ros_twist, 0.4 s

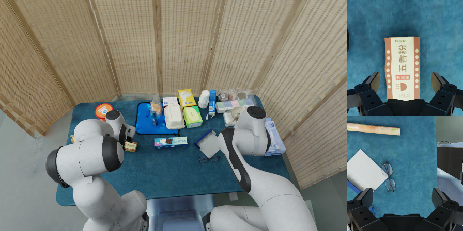R 325 -260 295, -2 0 -100, -100 1 2, 85. L 441 332 62, 0 -2 -100, -99 17 0, 74. Camera -84 47 1225, 54 -1 -84, 3 -100 3

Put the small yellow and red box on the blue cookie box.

right_twist: {linear: {x: 0.000, y: 0.000, z: 0.000}, angular: {x: 0.00, y: 0.00, z: 0.00}}
right_gripper: {position: 0.085}
left_twist: {linear: {x: -0.001, y: 0.000, z: -0.031}, angular: {x: 0.00, y: 0.00, z: 0.00}}
left_gripper: {position: 0.074}
